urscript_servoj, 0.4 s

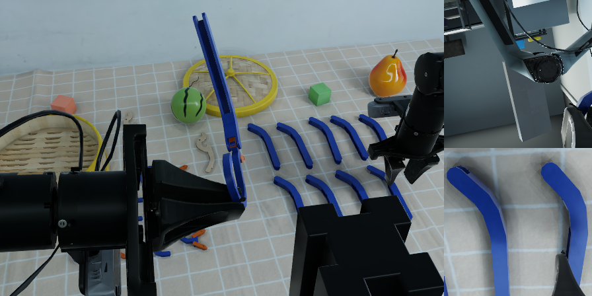R joints -2 110 -76 0 60 -1, 362 -317 48, -1 0 -100, -1 -100 0, 31. L joints -22 53 -48 -80 67 -81, 115 38 353, 2 -99 -17, 98 -1 22, 7. Camera -111 76 647, 70 -11 -71, -16 -99 0
servoj([-0.0348, 1.9146, -1.3182, 0.0078, 1.0393, -0.0169]) # right
rq_move(175) # right
servoj([-0.3851, 0.9188, -0.8324, -1.3975, 1.1640, -1.4053]) # left
rq_move(236) # left

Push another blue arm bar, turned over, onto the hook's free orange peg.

servoj([-0.0341, 1.9571, -1.2300, 0.0066, 0.8948, -0.0088]) # right
rq_move(173) # right
servoj([-0.3851, 0.9188, -0.8319, -1.3975, 1.1640, -1.4028]) # left
rq_move(255) # left
